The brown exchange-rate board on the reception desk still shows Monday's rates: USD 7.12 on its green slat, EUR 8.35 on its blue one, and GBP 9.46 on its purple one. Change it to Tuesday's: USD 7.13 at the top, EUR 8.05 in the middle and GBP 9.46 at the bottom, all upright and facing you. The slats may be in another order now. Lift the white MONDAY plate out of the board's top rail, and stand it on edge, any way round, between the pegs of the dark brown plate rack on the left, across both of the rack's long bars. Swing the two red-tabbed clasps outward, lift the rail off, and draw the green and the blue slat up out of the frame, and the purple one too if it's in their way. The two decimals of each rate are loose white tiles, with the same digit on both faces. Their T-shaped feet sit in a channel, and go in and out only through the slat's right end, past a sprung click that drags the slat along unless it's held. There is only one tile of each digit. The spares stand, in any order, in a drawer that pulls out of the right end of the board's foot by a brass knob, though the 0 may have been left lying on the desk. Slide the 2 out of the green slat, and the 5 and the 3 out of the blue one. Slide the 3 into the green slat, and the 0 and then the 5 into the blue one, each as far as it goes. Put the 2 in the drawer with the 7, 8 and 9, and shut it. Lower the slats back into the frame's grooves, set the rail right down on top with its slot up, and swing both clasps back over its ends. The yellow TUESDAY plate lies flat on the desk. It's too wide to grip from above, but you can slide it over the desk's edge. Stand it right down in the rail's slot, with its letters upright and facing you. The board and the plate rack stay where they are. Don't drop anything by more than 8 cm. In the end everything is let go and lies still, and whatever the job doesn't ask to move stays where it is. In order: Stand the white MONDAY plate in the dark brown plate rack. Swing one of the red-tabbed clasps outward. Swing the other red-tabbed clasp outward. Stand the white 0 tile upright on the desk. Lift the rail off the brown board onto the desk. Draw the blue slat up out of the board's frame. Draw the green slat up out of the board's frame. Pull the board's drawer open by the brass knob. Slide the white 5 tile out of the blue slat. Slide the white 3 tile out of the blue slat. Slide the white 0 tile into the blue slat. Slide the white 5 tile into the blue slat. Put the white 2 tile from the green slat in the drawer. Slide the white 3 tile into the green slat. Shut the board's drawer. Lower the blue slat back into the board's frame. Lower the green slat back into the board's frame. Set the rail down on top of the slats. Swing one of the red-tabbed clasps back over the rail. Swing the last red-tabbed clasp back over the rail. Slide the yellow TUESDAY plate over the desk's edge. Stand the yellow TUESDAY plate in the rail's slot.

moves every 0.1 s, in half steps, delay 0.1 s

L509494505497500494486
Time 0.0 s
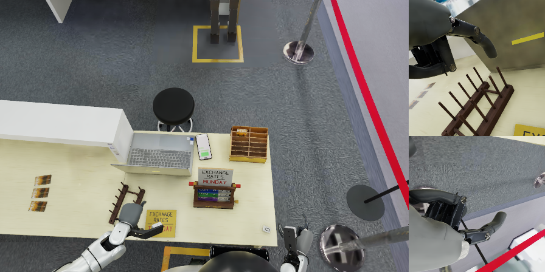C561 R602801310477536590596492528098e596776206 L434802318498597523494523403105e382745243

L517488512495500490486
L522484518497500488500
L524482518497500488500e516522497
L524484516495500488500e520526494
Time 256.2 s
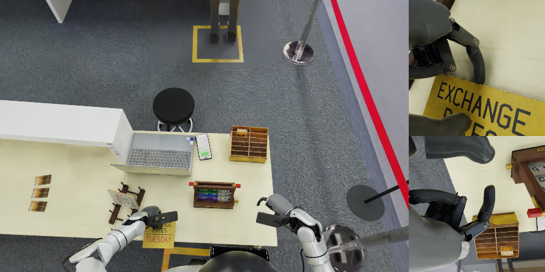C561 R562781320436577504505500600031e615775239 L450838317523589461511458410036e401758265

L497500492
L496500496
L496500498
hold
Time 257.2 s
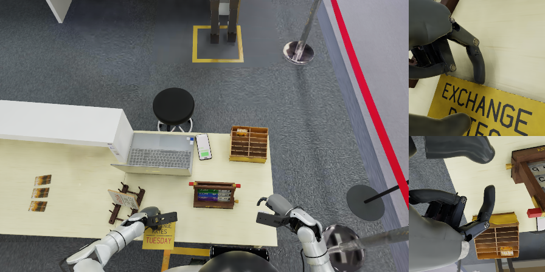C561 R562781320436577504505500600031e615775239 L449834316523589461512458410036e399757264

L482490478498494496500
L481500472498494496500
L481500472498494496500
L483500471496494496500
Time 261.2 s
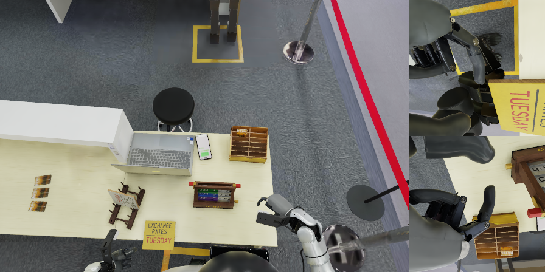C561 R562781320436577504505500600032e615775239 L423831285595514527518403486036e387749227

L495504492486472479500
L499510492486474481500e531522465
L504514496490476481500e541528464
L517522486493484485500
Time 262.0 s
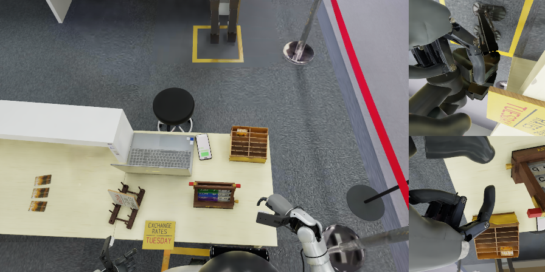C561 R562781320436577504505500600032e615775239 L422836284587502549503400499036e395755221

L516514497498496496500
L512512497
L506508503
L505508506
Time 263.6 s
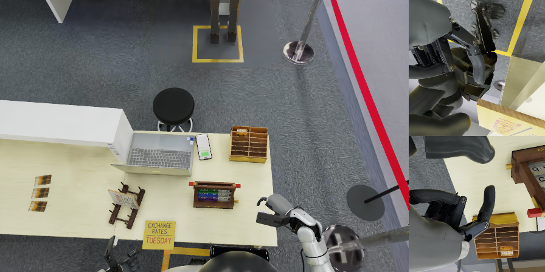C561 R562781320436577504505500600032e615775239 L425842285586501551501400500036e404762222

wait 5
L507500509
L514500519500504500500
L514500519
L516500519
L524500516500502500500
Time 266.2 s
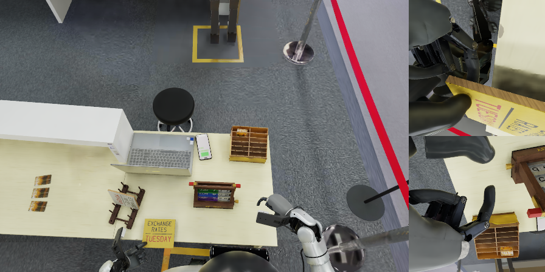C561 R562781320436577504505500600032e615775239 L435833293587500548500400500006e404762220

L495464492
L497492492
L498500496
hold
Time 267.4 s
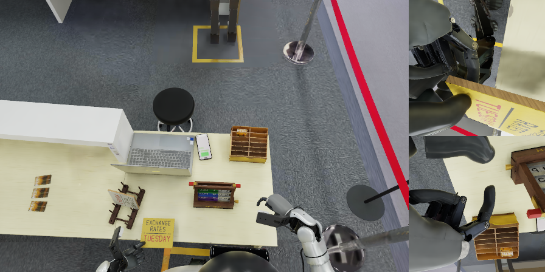C561 R562782320435576502505501600032e615775239 L435826292588500548501400498006e401758216

R490496505494502505500 L529490505512500499497
R490496505494502505500 L531488505510502499497
R490496505494500505500 L531488507510502501497
R492496505494500505500 L529488507512500501497
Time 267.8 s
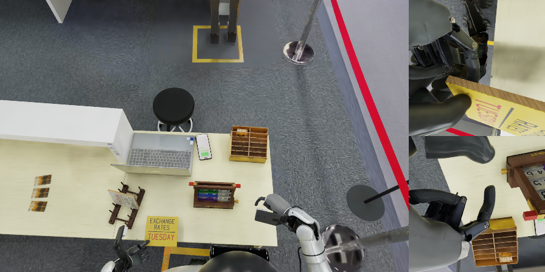C561 R560781320433574499506506600032e613776241 L440824294588497547502400490006e403759215

R494496505 L520492504508500499497
R494496503496500504500 L520492504506500499497
R492498503494500505500 L527488508510502499497
R490496505494502505500 L531488507512502499497e507506505
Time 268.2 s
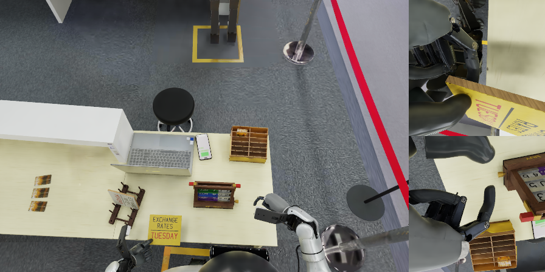C561 R559781321431573496505510599032e611776242 L444822295588495547503401484006e405760215

R490496505494502505500 L529486509512500499497
R490496503495500507500 L525486512512500501497
R490496503495500507500 L529486511512502501497
R492496505494500505500 L531488509510502501497
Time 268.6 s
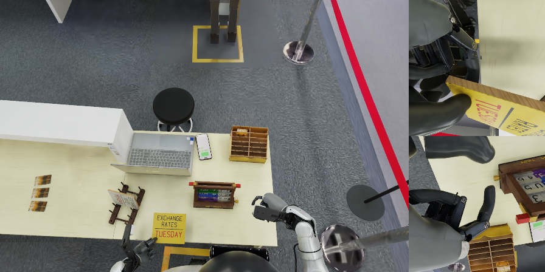C561 R557781321429570494506514599032e609777243 L449820296588492546503403477006e407761215

R494496505e505498508 L519490506508500499497
R494496505498502502500e505498506 L519490506508500499497
R492500503494500503500 L525488508510502501497
R490498503494500505500 L531486509512500499497
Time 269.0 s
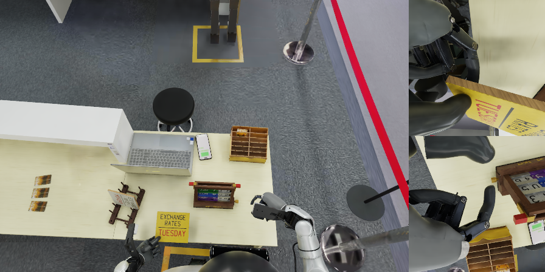C561 R556780322428568492506517598032e608777244 L453818297589490545503404471006e408763215

R490496503494500505500 L529486511512500499497
R490496503494500505500 L531488509510502499497
R490496505495500507500 L529486509512500501497
R490496503495500507500 L529486509512500501497
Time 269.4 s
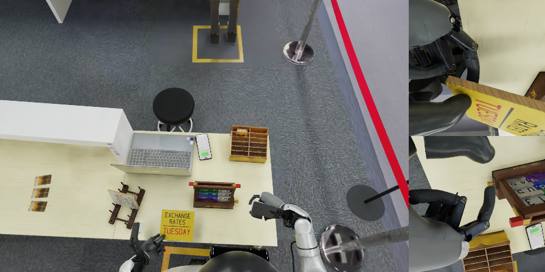C561 R554780322426566489505522597032e606777246 L458816299589487543503407464006e411764216

R494498503 L521490506508500499497
R494498505496500502500e509496505 L519490508508500499497
R492496505494500505500e509496507 L525488508510502501497
R492498503494500503500 L529488509510502501497
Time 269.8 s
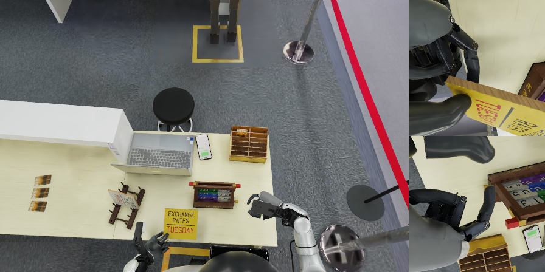C561 R552780322423563487504526597032e606777247 L462813300589484542504409458006e414765216

R490498503494502505500 L529488509510500499497
R488496503494500505500 L529486509512500499497
R490498503494500505500 L529488509512500501497
R490496503494500505500e509496507 L529488509512502501497
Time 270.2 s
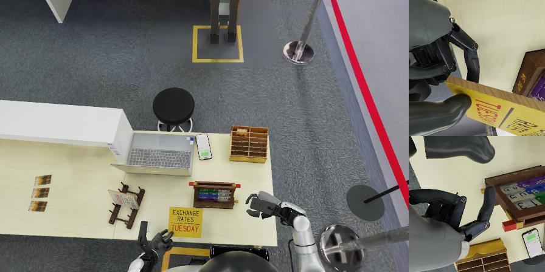C561 R550780323421560484504531595032e605777248 L468811302590482540505413450006e417767217

R494498503e515494507 L519492506508502499497
R496500502498500502500 L519490508508500499497
R492498503496500504500 L525488508510500501497
R490496503494500505500 L531488509510500499497
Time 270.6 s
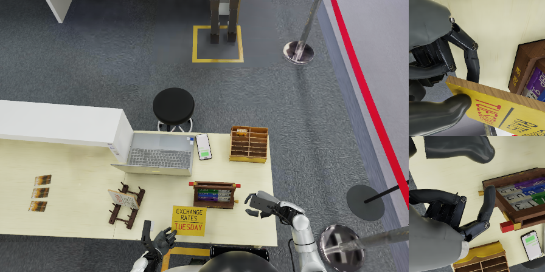C561 R549780323420558483503533594032e606776249 L472809303590480538505416445006e419768218

R490496503494500505500 L529488509510500499497
R488496503494500505500 L529486509512502501497
R488498503494500505500e513494511 L529486509512502501497
R490496503494500505500e521490510 L529488509510500499497
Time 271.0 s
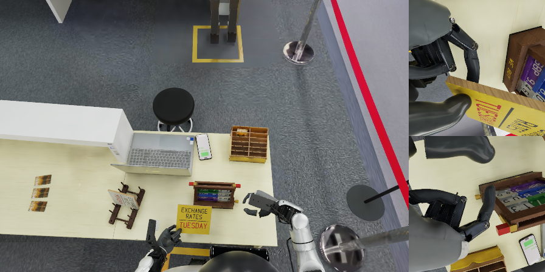C561 R547779323418553480502538592032e605776250 L478806305591478536505421438006e423770220

R498500502 L519492506508500499497
R494500503496500502500 L519490506508500499497
R492498503494500505500 L525488508510502501497
R490496503494500505500e517490510 L531486509512502501497
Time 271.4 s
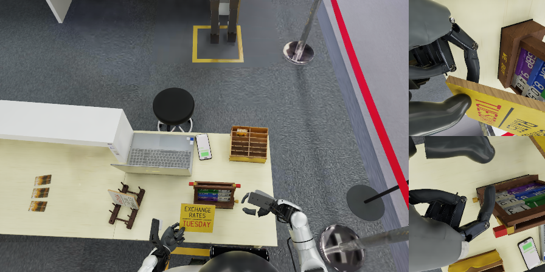C561 R546779324417551478501542591032e607775251 L482804306591476534505425434006e425771222

R488498503494500505500e525488514 L529486509512500501497
R492500503494500503500 L529486509510500499497
R492498503494500505500 L529488509510502499497
R492498503494500505500 L527488510510502501497
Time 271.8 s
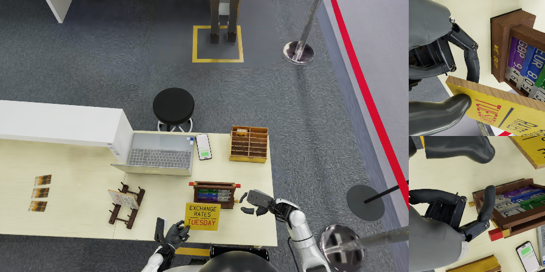C561 R544779324415547476500546589032e610774253 L487802308591474532505431428006e428772224

R492498503e525486514 L521490508508500501497
R494498503496500502500e532482515 L519490506508500499497
R498500502 L520490504508502499497
R496500502496500502500 L521490506508502499497
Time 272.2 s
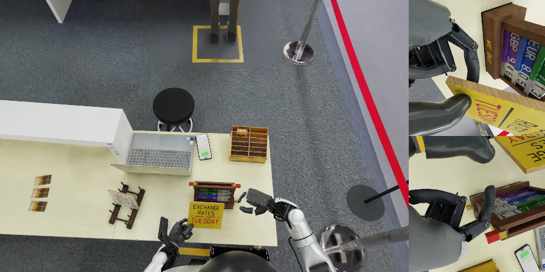C561 R543778324414544475499548587032e612772255 L490800309591473530506434425006e431773226

R494498501 L519490506508502499497
R494498501e523482514 L518492504506502499497
R494498501498500502500e532478517 L516492503506500499497
R500500502 L514492503
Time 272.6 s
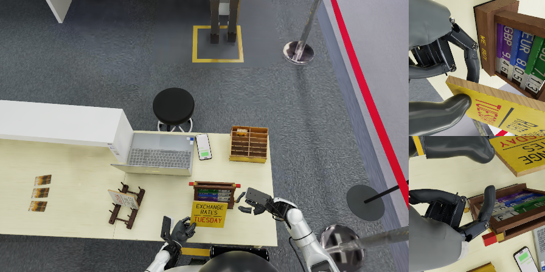C561 R541778325413541474498550586032e614771256 L493799310592472528505438422006e432773227

R496498502498500500500 L514494503504500500497
R496498502496500502500 L512494503504502502497
R496498500e522480516 L512494503504502500497
R496498500e528476518 L510496503504500500497
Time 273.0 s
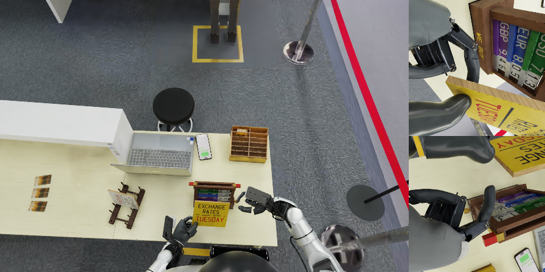C561 R541778325413541474498552585032e616769258 L495798310592471528505440420006e434774228

R500500502500498498500 L512496503504500500497
L512494503504502500497
R498498502498500502500 L510494503
R496498500e517482512 L510494501504500500497
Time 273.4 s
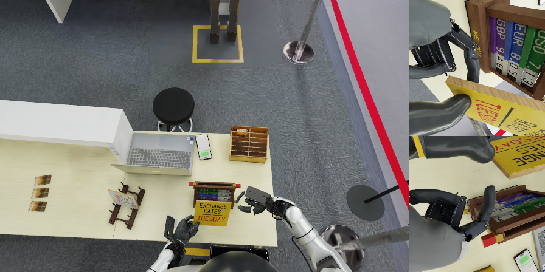C561 R541778325412540473498553585032e620766260 L497797311592471527505442419006e435774229

R496498500e522478516 L512494501506500499497
R500500502498500500500 L512496503
R496498500 L510496503504502500497
R496502500 L510494501
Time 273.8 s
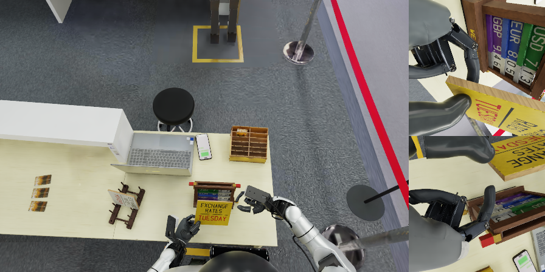C561 R540778325412539472497553585032e621764262 L498797312592470526505444418006e436774230

Re520478516 L508494501
Re520478516 L508496499
R504502502 L506498499
L504498500
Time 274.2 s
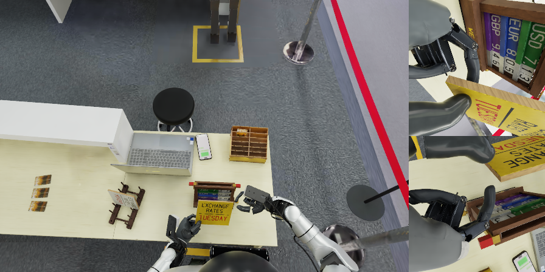C561 R540778325412538472497554584032e623762263 L499796312592470525505444417006e436774230

L504498500
L504498500
hold
hold
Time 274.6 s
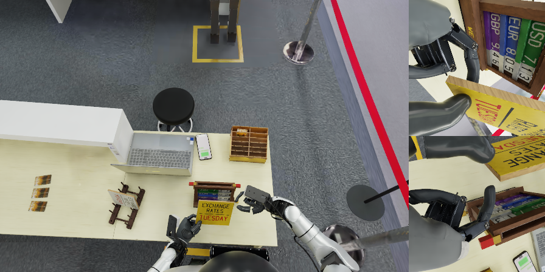C561 R540778325412538472497554584032e623762264 L499796312592470525504445417006e437774231

hold
hold
R486508499498498502500
R476516498
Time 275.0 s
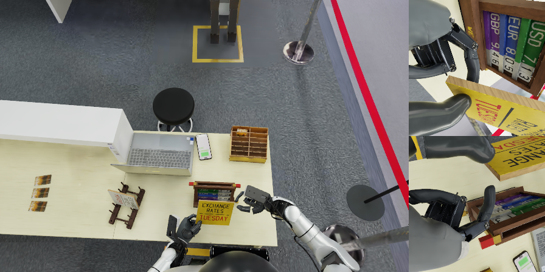C561 R540778325412538472497554584032e623762264 L500796312592470525504445417006e437774231

R480512498
R484508495e499494510
R481510494e501492512
R483508493
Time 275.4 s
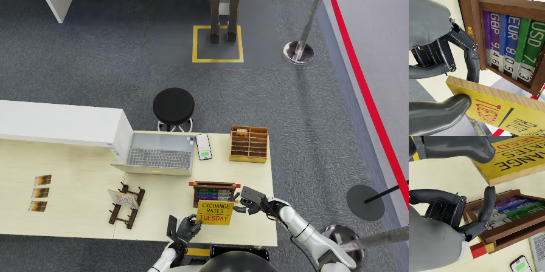C561 R535780325411537472496555583032e621762265 L500796312592470525504445417006e437774231

R490504497
R490502497
R490504497
R489506495e503492512
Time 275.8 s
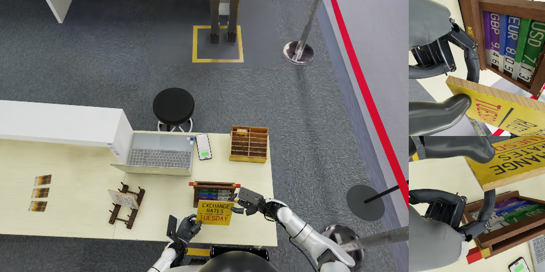C561 R533781324411537472496555584032e621762266 L500796312592470525504445417006e437774231

R489508495e503488512
R492504499
R494502499
R496502498498500502489
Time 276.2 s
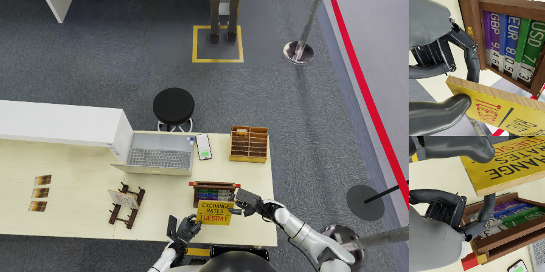C561 R531782323412537471496555584032e621761268 L500796312592470525504445417006e437774231

R498502500498500500489
R498502500500500500484e505488512
R498500500500498500489e507486513
R500500502500498498486
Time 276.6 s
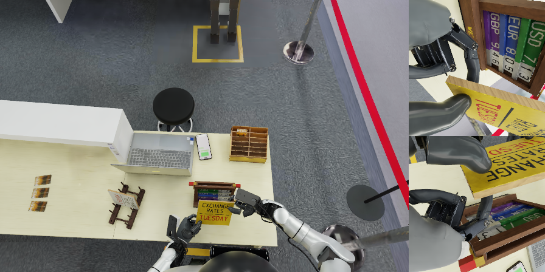C561 R531782323411536471495555583014e621760268 L500796312592470525504445417006e437774231

R498502500500500500489
hold
hold
hold
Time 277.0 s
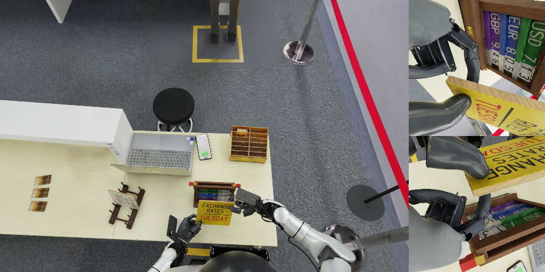C561 R531782323411536471495555583007e621760269 L500796312592470525504445417006e437774231

hold
hold
hold
L500500500502500502514
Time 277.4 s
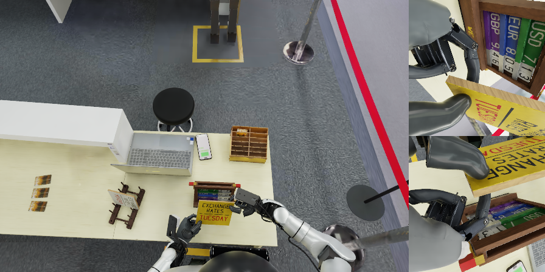C561 R531782323411536471495555583007e621759269 L500796312592470525504445417006e437774231

L500500500502500502512
L500500500500500500506
hold
hold
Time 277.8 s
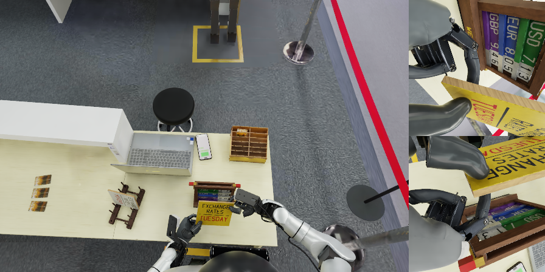C561 R531783323412536470495555583007e621759269 L500796312592470525505445416011e437774231

hold
L500500500500500500518
L500500500500500500518
L500500500500500500509
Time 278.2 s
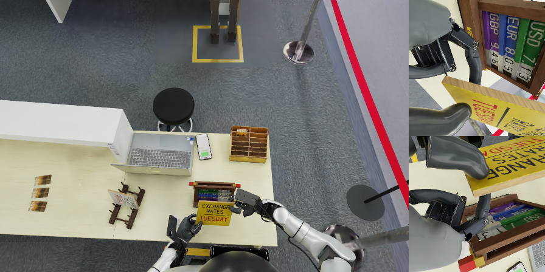C561 R531783323412536471495555583007e621759269 L500796312592470525505445416019e437774231

hold
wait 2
L490504497500500500506
L477508494500500500506
L471510493
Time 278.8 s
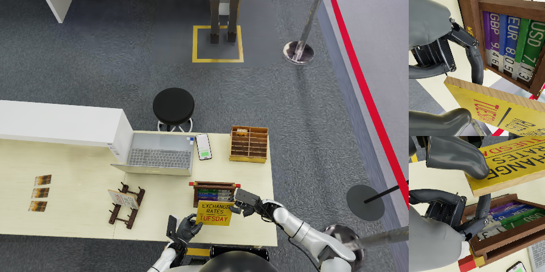C561 R531782323412536471495555583007e621759269 L499796311592470525504445416029e436774231

L471508493
L471506493
L469506493
Re505490508 L471508495
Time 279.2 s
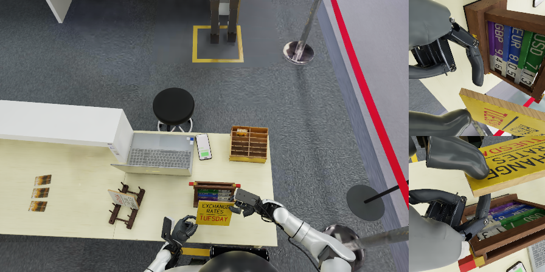C561 R531782323412536471495555583007e621759269 L493797310592470525504445417030e432774229

R501490508504502498496e505486512 L471502495
R504484518508502495496 L469498495
R500480520510500497496 L467496493
R500480522510500497496 L469498493e486494481
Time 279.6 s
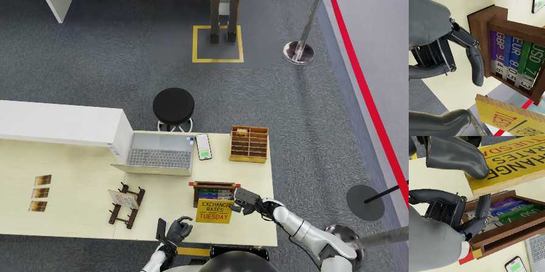C561 R531780325412538472496552585007e622757271 L488797309592469525504445416030e429773227

R500480522510502497496 L469498493e488494481
R500480522510502495496 L473496490
R499482516508502497496 L475496492
R500480518508502497496 L475496494
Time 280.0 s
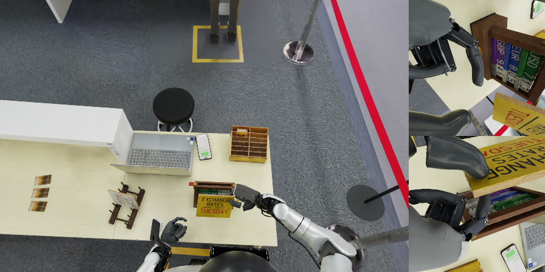C561 R531776329413542476498547588007e621756274 L482796308592469525504445416030e426772224

R500480520508500497496 L473496494
R498478522510500497496 L471496495
R500478522510502497496 L471496493
R500478522510502497496 L471494493
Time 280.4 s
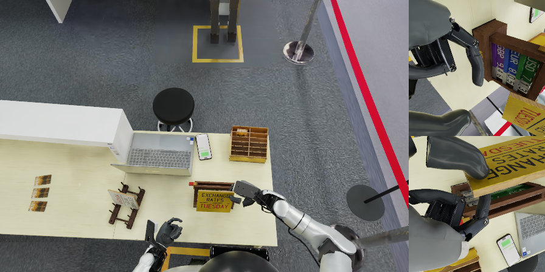C561 R530772333414546479499541591007e621754276 L477795307592469525504445416030e422770223

R500478522510502495496 L471494493
R500480522510502495496 L471496495
R500482518508502497496 L476498496
R500482518508502497496e501480516 L475496494
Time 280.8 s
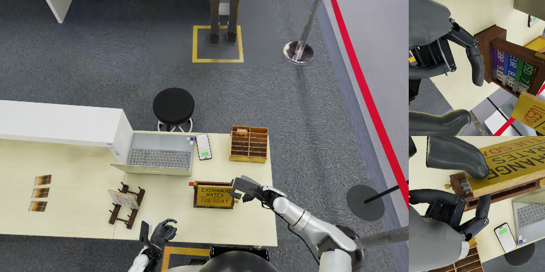C561 R530768337415549483502535594007e620752278 L472794306592469525504445416030e418769221

R500480522510502497496e500478518 L473494494
R502480522510500497496 L471494495
R500480522510502497496 L471494493e489492485
R498480520510502495496 L471494493e491490485
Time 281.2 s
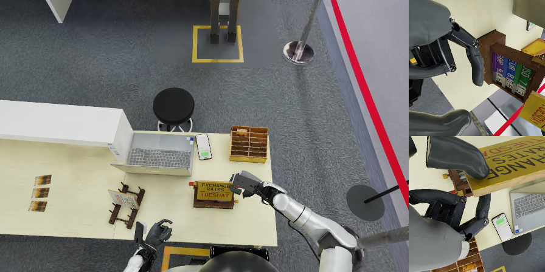C561 R530764341416552487503529596007e620749281 L466793305592469525505445416030e415767220

R500482520508500495496 L477496492
R500482518508500497496 L477496494
R499484516508502497496 L477496494
R499488512 L484498495
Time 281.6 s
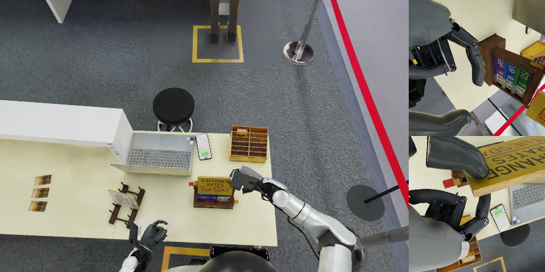C561 R530761344417555490504524597007e619747283 L462792304592469525504445416030e413765218

R501498514 L492498499
R501504516502500500496
R501504516
R499504514504500500496
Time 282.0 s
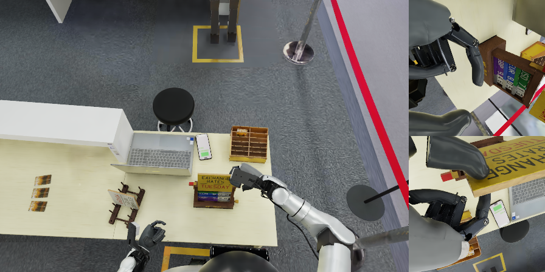C561 R530760347417555492505522598007e618746284 L460791303592470525504445417030e411765217

R499504512
R501504510
R501504510
R499504510
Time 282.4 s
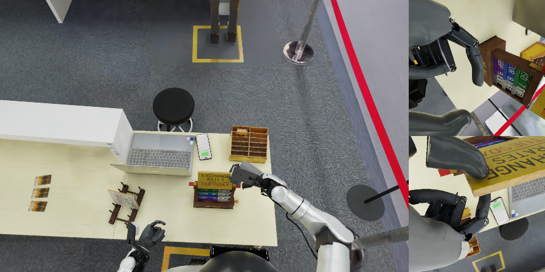C561 R530760350417555493505520598007e617746285 L460791303592470525505445417030e411765217

R499504508502500498496
R501504508
R501504508
R501504508
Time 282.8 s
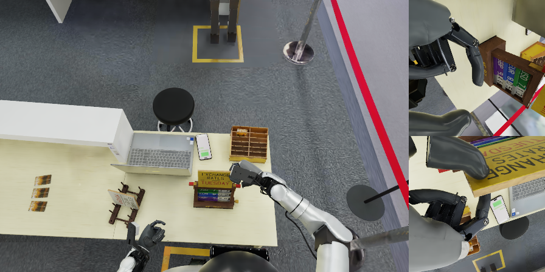C561 R531761351418556493505519598007e616746286 L460791303592470525505445417030e411765217

R501502508
R501502508502500500496
R499502508
R499504508
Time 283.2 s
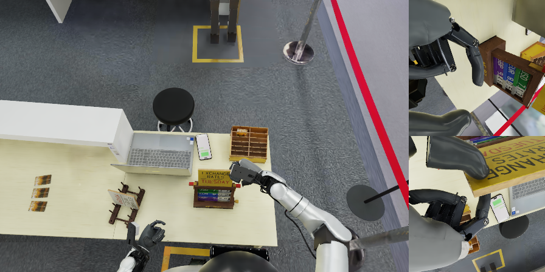C561 R531762353418556493505519598007e615745287 L460791303592470525505445417030e411765217

R501504508502500498496
R501504508
R500500504e494508499
Re496508496
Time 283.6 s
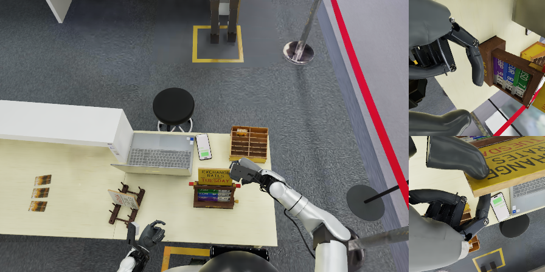C561 R531762354418557494505518598007e614745287 L460791303592470525505445417030e411765217

hold
hold
hold
hold
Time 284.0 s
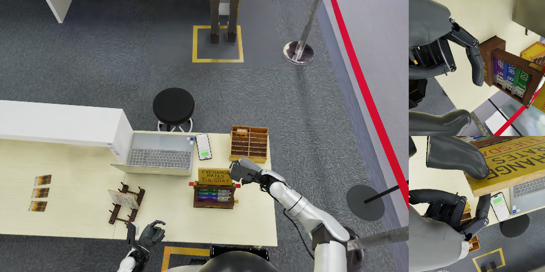C561 R531762354418557494505518598007e614746287 L460791303592470525505445417030e411765217

hold
R498500500
R498502500500502502496
R498504500
R500508498
R500508500
